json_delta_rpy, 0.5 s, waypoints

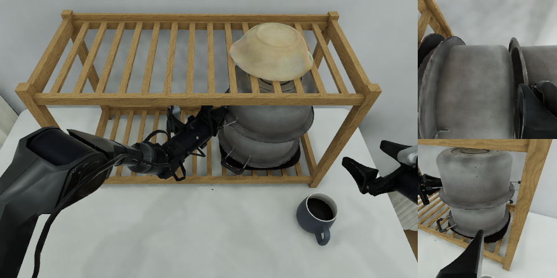R 318 -341 274, 86 38 -34, 40 -92 0, 96. L 498 -53 211, 75 -66 -10, 4 -10 99, 9. Camera 7 -1 742, 61 -3 -79, -3 -100 1

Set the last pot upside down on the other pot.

{"right": {"position": {"x": 0.0, "y": 0.0, "z": 0.2}, "rotation": {"roll": -0.1, "pitch": -0.1, "yaw": 0.0}}, "left": {"position": {"x": 1.5, "y": 2.8, "z": -24.2}, "rotation": {"roll": -0.1, "pitch": -0.6, "yaw": 0.1}, "grip": 0.00}}
